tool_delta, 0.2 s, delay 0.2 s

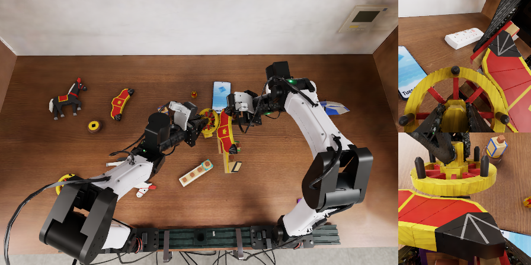R 113 689 357, -73 68 6, -8 -17 98, 47. L 23 693 340, 76 28 58, 64 -33 -69, 19. Camera 860, 1 92 39, 100 -1 0

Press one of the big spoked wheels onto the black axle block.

R505500499499504500454 L500500500500500500481
